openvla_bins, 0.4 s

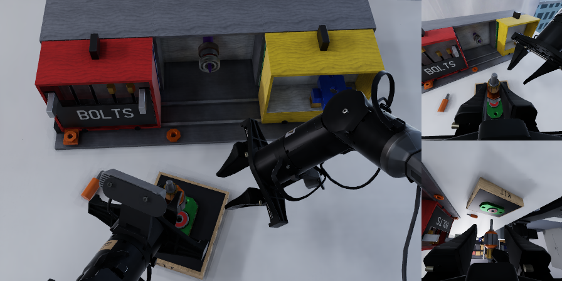R 29 75 684, -69 45 57, 22 87 -43, 47. L -59 79 639, 33 -46 83, 92 35 -18, 20. Camera 755, 0 -48 -88

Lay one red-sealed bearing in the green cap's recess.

128 128 128 128 128 128 123 128 131 134 128 128 128 21
